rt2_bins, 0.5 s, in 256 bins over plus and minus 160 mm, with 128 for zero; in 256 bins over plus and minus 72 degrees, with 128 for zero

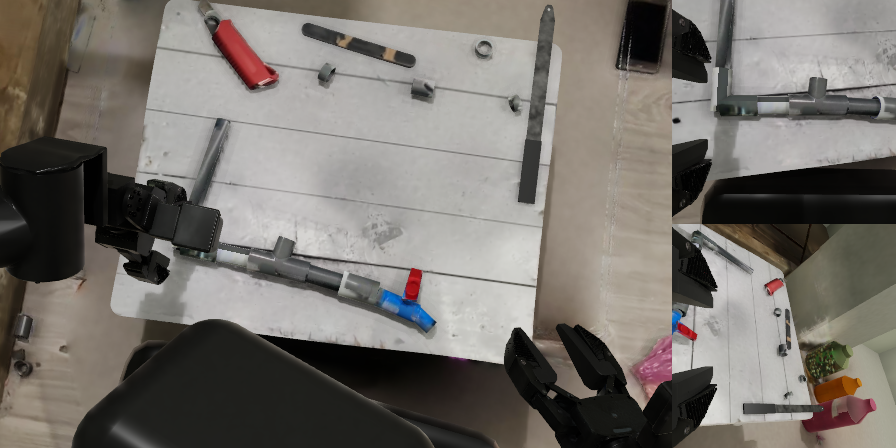R 262 -231 257, 67 53 -52, 33 -84 -43, 54. L 264 239 133, 1 -18 -98, -100 -4 0, 52. Camera 148 -17 1330, 16 4 -99, 27 -96 0

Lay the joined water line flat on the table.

0 128 128 128 128 128 128 85 124 169 152 128 128 128 94
